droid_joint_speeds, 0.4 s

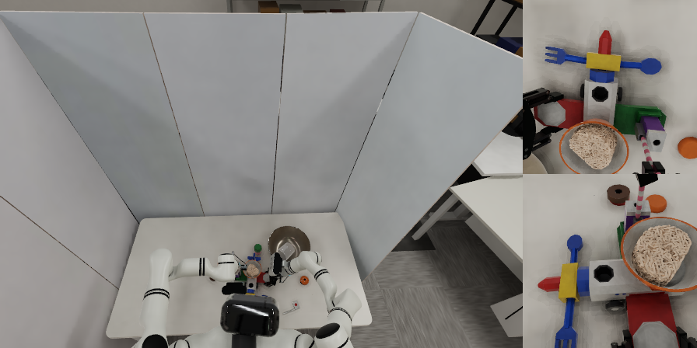R joints 33 105 -106 -57 -109 -66 -254, 353 -98 29, 7 53 -84, 99 -15 -1, 50. L joints -73 -96 146 90 126 74 -87, 369 40 129, 34 -6 -94, 7 100 -4, 5. Camera -84 -34 1295, 66 -4 -75, -4 -100 1

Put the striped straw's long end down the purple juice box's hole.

[0.00, 0.00, 0.00, 0.00, 0.00, 0.00, 0.00, 0.45, 0.03, 0.10, -0.03, 0.08, -0.04, 0.01, 0.03, 1.00]
